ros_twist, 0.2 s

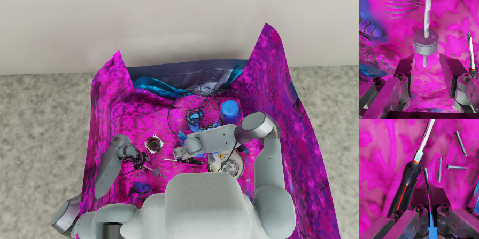R 329 5 33, 0 13 -99, 95 30 4, 4. L 267 196 97, -19 -32 -93, 86 -50 0, 29. Camera 36 47 1583, 31 -1 -95, -3 -100 0

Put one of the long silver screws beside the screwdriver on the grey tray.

right_twist: {linear: {x: -0.040, y: -0.123, z: 0.151}, angular: {x: 0.03, y: 0.04, z: -0.25}}
right_gripper: {position: 0.000}
left_twist: {linear: {x: 0.000, y: 0.000, z: 0.000}, angular: {x: 0.00, y: 0.00, z: 0.00}}
left_gripper: {position: 0.030}
